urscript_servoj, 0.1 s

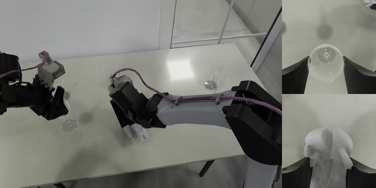R joints 55 108 70 -9 20 20, 304 48 63, 65 33 -69, 46 -89 1, 47. L joints 3 68 57 -44 31 34, 284 257 166, 52 -49 -70, -66 -75 3, 56. Camera -109 5 711, 62 -1 -79, -5 -100 -2
servoj([0.9674, 1.8865, 1.2183, -0.1562, 0.3551, 0.3506]) # right
rq_move(116) # right
servoj([0.0537, 1.1921, 0.9971, -0.7720, 0.5453, 0.5951]) # left
rq_move(91) # left

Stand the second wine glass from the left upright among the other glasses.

servoj([0.8911, 1.7444, 1.1398, -0.0643, 0.1638, 0.1155]) # right
rq_move(249) # right
servoj([-0.0342, 1.2486, 1.1277, -0.8088, 0.5632, 0.6030]) # left
rq_move(210) # left
